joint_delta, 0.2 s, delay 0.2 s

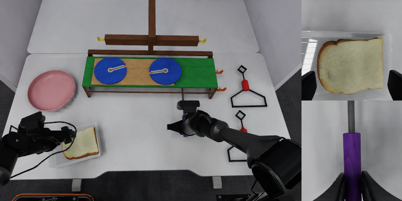R joints 34 102 -49 -19 29 49, 296 -152 40, 26 1 -96, -1 -100 -1, 18. L joints 18 67 -31 -27 43 16, 230 301 130, 37 -20 -90, 24 -92 31, 80. Camera 13 6 849, 45 -2 -89, -1 -100 2

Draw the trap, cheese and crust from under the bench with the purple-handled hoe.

R437585365533537407482 L500500500500500500501
